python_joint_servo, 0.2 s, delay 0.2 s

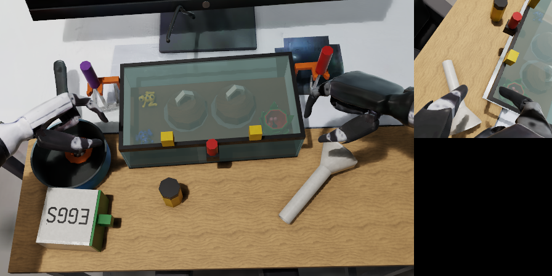R joints -47 -49 25 0 1 5 46, 462 -166 198, -16 53 -83, 89 45 11, 38, tips 16 90 172, 17 143 187, 0 93 117, -19 97 120, -36 103 117. L joints -35 39 -1 4 3 13 -54, 476 197 181, -14 -85 -51, 98 -18 2, 34, tips -4 92 164, -3 145 176, 10 97 112, 24 100 112, 41 104 109. Camera 148 -4 874, 40 2 -91, -2 -100 -4
right.servo_j([-0.825, -0.861, 0.430, 0.001, 0.024, 0.095, 0.797])
right.gripper.move(0.038)
right.move_thumb(0.016, 0.090, 0.172)
right.move_index(0.017, 0.143, 0.187)
right.move_middle(0.000, 0.093, 0.117)
right.move_ring(-0.019, 0.097, 0.120)
right.move_little(-0.036, 0.103, 0.117)
left.servo_j([-0.616, 0.689, -0.014, 0.071, 0.059, 0.220, -0.947])
left.gripper.move(0.034)
left.move_thumb(-0.004, 0.092, 0.164)
left.move_index(-0.003, 0.145, 0.176)
left.move_middle(0.010, 0.097, 0.112)
left.move_ring(0.024, 0.100, 0.112)
left.move_little(0.041, 0.104, 0.109)

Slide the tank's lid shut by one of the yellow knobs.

right.servo_j([-0.775, -0.908, 0.424, 0.021, 0.057, 0.076, 0.760])
right.gripper.move(0.045)
left.servo_j([-0.616, 0.714, -0.054, 0.069, 0.023, 0.225, -0.911])
left.gripper.move(0.040)
left.move_thumb(-0.003, 0.092, 0.164)
